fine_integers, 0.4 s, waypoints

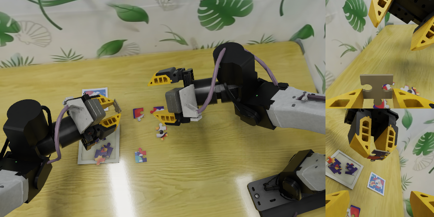R 250 -38 185, 24 93 -26, 79 -3 61, 62. L 259 62 165, 30 -92 -24, -95 -27 -16, 29. Camera -14 23 753, 38 -11 -92, -28 -96 0
24996,-3772,18529,-12065,-18820,-16235,6178,25944,6187,16478,15683,-13549,13866,2872

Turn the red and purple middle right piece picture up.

23429,-1197,16868,-3341,-21201,-20560,6176,23662,4210,16050,13259,-10873,10928,2591
